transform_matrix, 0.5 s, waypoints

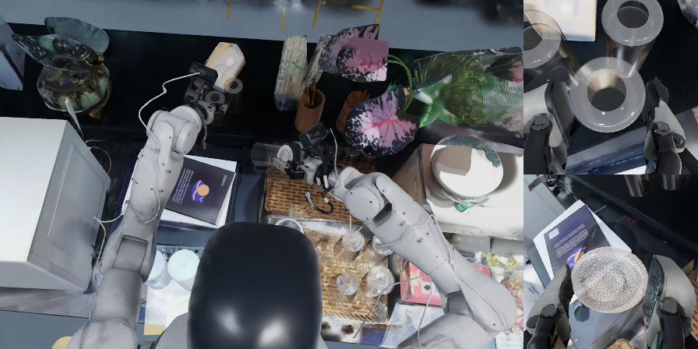R 508 -47 349, 51 80 -31, 73 -59 -35, 61. L 687 150 301, 78 -26 -57, -32 -95 0, 56. Camera 14 -16 1276, 43 2 -90, 8 -100 2
right matrix: 0.466 0.726 0.506 0.508 0.050 -0.593 0.804 -0.047 0.883 -0.349 -0.312 0.349; gripper: 0.061
left matrix: 0.538 -0.320 0.780 0.687 -0.181 -0.947 -0.264 0.150 0.823 0.000 -0.567 0.301; gripper: 0.056

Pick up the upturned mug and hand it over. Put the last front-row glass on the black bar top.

right matrix: 0.415 0.755 0.508 0.525 -0.290 -0.419 0.860 -0.013 0.863 -0.504 0.045 0.359; gripper: 0.020
left matrix: 0.542 -0.319 0.778 0.690 -0.183 -0.948 -0.261 0.155 0.821 -0.001 -0.572 0.286; gripper: 0.016
